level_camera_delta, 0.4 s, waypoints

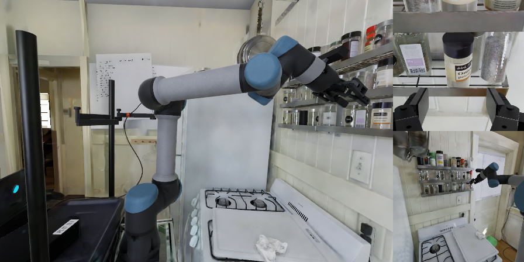R 483 -72 499, 86 50 4, 5 -1 -100, 54. Camera 512, 0 8 100, 100 -5 0

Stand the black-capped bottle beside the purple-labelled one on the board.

R571537502500500500499
